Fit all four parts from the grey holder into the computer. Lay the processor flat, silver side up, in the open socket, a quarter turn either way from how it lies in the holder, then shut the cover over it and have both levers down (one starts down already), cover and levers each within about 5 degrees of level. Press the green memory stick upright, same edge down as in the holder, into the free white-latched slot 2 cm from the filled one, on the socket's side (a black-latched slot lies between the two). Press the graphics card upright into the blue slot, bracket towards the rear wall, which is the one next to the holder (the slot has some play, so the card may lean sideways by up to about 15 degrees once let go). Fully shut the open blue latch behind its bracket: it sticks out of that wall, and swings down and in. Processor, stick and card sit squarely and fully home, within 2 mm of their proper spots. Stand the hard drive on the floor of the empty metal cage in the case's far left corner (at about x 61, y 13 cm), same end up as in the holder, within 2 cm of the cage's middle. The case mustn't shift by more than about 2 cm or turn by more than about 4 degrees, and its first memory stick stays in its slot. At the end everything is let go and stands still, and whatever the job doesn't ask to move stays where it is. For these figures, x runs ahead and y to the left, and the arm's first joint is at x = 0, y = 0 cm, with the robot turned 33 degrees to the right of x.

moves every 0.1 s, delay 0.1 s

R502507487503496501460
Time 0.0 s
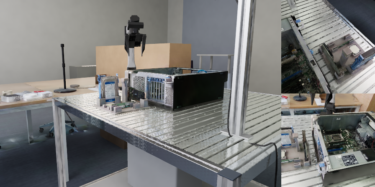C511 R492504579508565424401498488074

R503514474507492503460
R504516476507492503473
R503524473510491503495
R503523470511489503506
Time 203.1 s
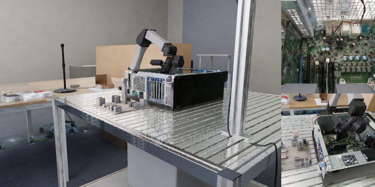C511 R532557579454581464440501580000

hold
hold
R500500498499501500500
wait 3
R500500498499502500500
R500500498
R500500498
R500500498
R500500498
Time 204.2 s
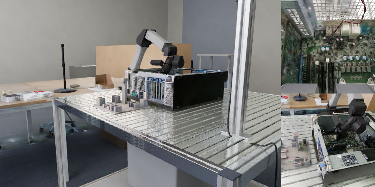C511 R532557579454581465440501580000

R500500498
R501500498498503500500
R500500498499503500500
R500500498498503500500
R500500498498502500500
R500500498498502500500
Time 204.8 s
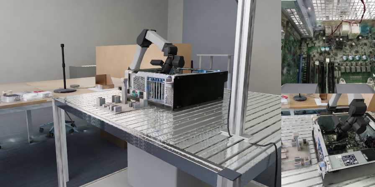C511 R532557579453581465441500580000

R500500498
R500500498
R500500498
R500500498
R500501498
R500500498
R500500498
R500500498
R500501498
R500500498
R500500498
R500500498
R500500498
R500500498
R500500498
R502501498
R503501499
R503501500498500500500
R503501500
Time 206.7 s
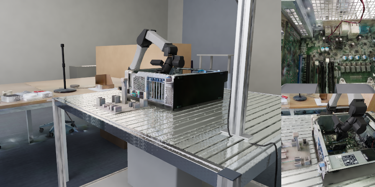C511 R532557579453581466441500581000

R503502500
R503502500498499501500
R503502501
R503502501497499501500
R503503501497499501500
R503503501497498501500
R503503502497498502500
R503504502497498502500
R503504502497498501500
R503504503497498501500
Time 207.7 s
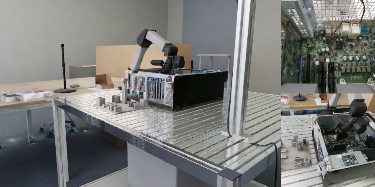C511 R532557579453581464441500580000

R503504503
R503504503
R503504504
R503504504498499501499
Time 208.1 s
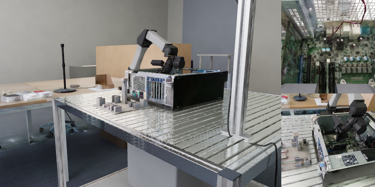C511 R532557578452580463440501580000

R503504504
R503504504
R503504504
R504503504
R504503504
R504503504
R504503504
R504503504
R504503504
R504503504
R504504504
R504503504
R503503504
R502503503
R501503503
R501503503499499499499
R501503503
R501502503
R501502503
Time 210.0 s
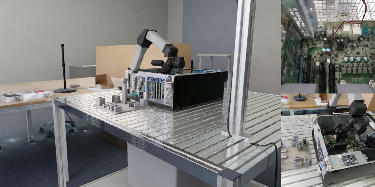C511 R531558578452579463440501580000

R501502503
R501501503500500498499
R501501503
R501501503
R501501503
R501500503501500497499
R501500503501500497499
R501500503501500497499
R501500503501500497499
R501499503501499497499
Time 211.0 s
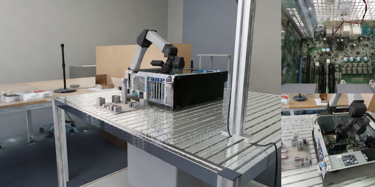C511 R531558578452580463440501580000

R501499503500499497499
R501498503500499497499
R502498503500499497500
R502496504500499497500
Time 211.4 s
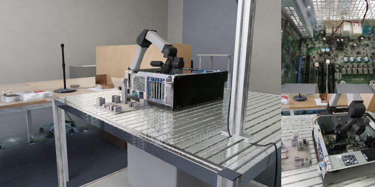C511 R531559578453580464440501580000

R502496503501499497500
R502496503
R502496503
R502496503
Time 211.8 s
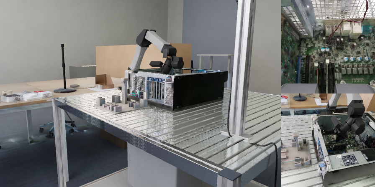C511 R531559578454581464440502580000

R502496503
R502496502
R501496502
R500496501
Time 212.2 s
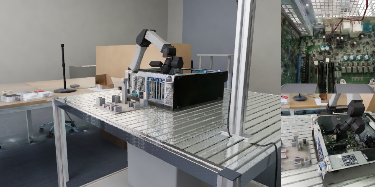C511 R531559579456582464440502580000

R500497500
R499497500
R499498499
R499498499
R499498499
R499498499
R499498498
R499499498
hold
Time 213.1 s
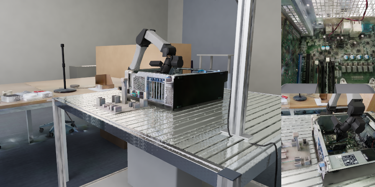C511 R532558579456582464440503580000

hold
hold
hold
hold
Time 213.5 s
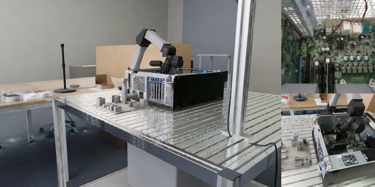C511 R531558579456582464440503580000

R501500500500500500514
R501500500500500500512
R501500499500501500510
hold
hold
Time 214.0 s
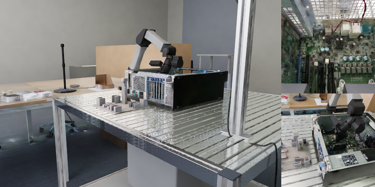C511 R531558579455582464440502580011

R502500498
R502500498
R501500498
hold
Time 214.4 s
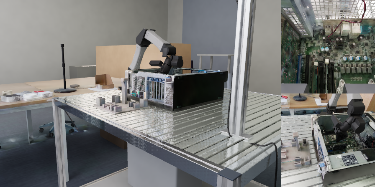C511 R531558579455582464440502580011

hold
R500502501
R500502501
R500502501
